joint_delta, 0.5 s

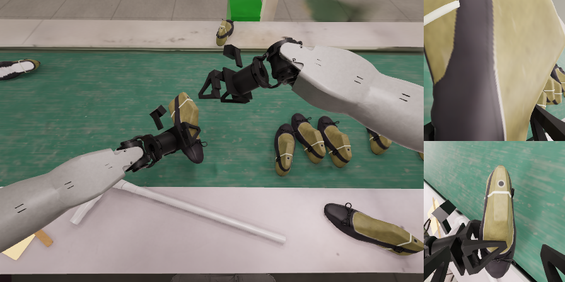R joints -66 -41 72 102 -134 -41 -33, 586 53 257, 17 72 -68, 41 -68 -61, 89. L joints 32 63 -61 -117 114 4 -19, 548 125 133, 65 -59 -48, -12 -70 70, 66. Torso joints -336. Base. Head 0 57. Camera 161 62 679, 55 -1 -84, 0 -100 1

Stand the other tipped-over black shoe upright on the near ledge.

R539553520455555524539501 L500500500500500500500459 B500500500
